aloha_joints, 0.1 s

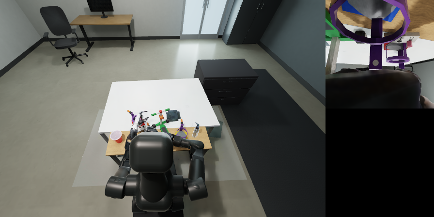R joints -59 -23 70 3 -109 -4 -2, 489 102 130, 76 29 -59, -37 93 -2, 52, tips -55 86 167, -60 155 180, -50 91 113, -69 94 108, -86 95 101. L joints -32 12 -2 0 9 10 -2, 561 111 236, 40 -90 -17, 83 28 48, 43, tips -5 114 152, -4 178 160, 16 107 102, 27 112 103, 43 113 105. Camera -95 -35 1141, 63 1 -78, 2 -100 0
[-0.566, 0.206, -0.026, 0.006, 0.164, 0.180, -0.041, 0.50, -0.005, 0.114, 0.152, -0.004, 0.178, 0.160, 0.016, 0.107, 0.102, 0.027, 0.112, 0.103, 0.043, 0.113, 0.105, -1.033, -0.394, 1.224, 0.051, -1.902, -0.071, -0.041, 0.63, -0.055, 0.086, 0.167, -0.060, 0.155, 0.180, -0.050, 0.091, 0.113, -0.069, 0.094, 0.108, -0.086, 0.095, 0.101]

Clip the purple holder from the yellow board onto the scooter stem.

[-0.570, 0.209, -0.030, 0.006, 0.161, 0.174, -0.050, 0.57, -0.005, 0.114, 0.152, -0.004, 0.178, 0.160, 0.016, 0.107, 0.102, 0.027, 0.112, 0.103, 0.043, 0.113, 0.105, -1.039, -0.410, 1.216, 0.004, -1.892, -0.087, 0.001, 0.69, -0.055, 0.087, 0.167, -0.060, 0.154, 0.180, -0.050, 0.091, 0.113, -0.069, 0.094, 0.108, -0.086, 0.095, 0.101]
